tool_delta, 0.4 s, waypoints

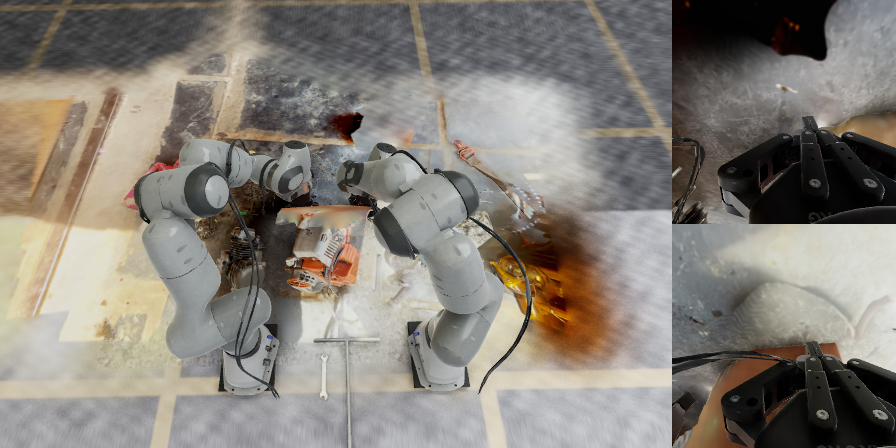R 81 1196 643, -20 96 -20, 86 7 -50, 0. L -136 1204 632, 0 95 -30, 99 3 11, 0. Camera 1232, -1 89 46, 100 1 0

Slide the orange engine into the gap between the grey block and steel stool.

R485506504500498501500 L484503503500499500500
